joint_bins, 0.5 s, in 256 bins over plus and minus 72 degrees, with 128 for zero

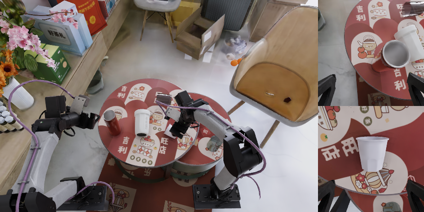R joints 25 95 68 -52 -8 -32, 292 -143 118, 12 21 -97, 85 -52 -1, 89. L joints 5 64 56 -44 22 15, 302 272 232, 61 -32 -72, -36 -93 11, 89. Camera -129 -27 975, 54 -2 -84, -1 -100 2

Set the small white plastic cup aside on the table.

137 156 154 105 146 140 224 128 128 128 128 128 128 253
